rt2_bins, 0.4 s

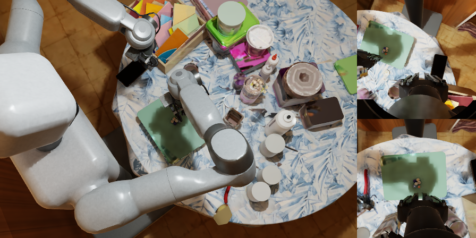R 393 -17 103, 0 0 -100, 9 100 0, 15. L 380 188 174, -1 0 -100, -35 94 0, 20. Camera 150 -333 1393, 16 22 -96, 81 -59 0

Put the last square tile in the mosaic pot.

0 124 129 117 128 128 123 195 128 128 128 128 128 129 200
